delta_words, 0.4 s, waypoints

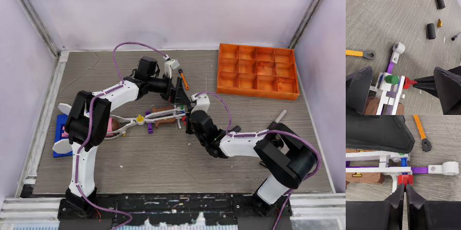R 45 896 489, -29 45 84, 95 19 23, 5. L 27 862 562, 90 42 11, 38 -64 -67, 89. Camera 962, -1 87 49, 100 2 0

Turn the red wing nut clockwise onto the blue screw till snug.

R right 3 down 5 away 1 tipnear 6 ccw 1 tipleft 24 close 5 L right 0 tipaway 0 open 1
